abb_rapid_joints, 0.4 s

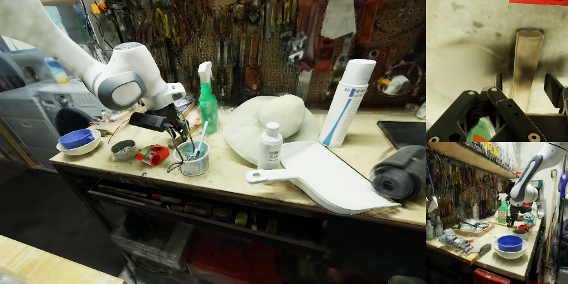R joints -22 20 -2 -126 10 163 -21, 568 -260 17, 27 -7 -96, 24 97 0, 52. Camera 66 -569 365, 79 27 -55, 28 -96 -8
MoveAbsJ [-21.8,20.3,-2.5,-126.4,9.8,162.9,-20.7], vmax, fine, tool0;
g_MoveTo 52.2;

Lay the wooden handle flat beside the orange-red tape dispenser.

MoveAbsJ [-21.7,19.9,-2.5,-126.7,9.7,162.8,-20.6], vmax, fine, tool0;
g_MoveTo 12.0;
